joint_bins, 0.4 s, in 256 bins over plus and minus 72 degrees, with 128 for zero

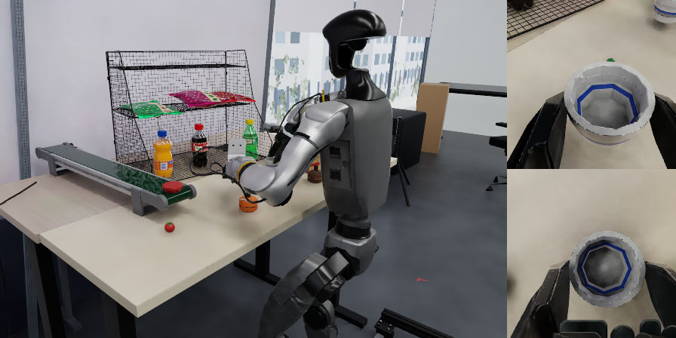R joints -72 -66 77 12 61 32 37, 343 -152 51, 28 45 -85, 81 -58 -3, 51. L joints -14 48 -21 -15 -40 22 -23, 310 75 65, 59 -71 -38, -77 -64 1, 51. Camera -401 902 443, 59 -75 -32, -78 -62 1

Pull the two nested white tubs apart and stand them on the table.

129 129 129 127 129 128 126 30 167 147 156 142 120 95 96 32
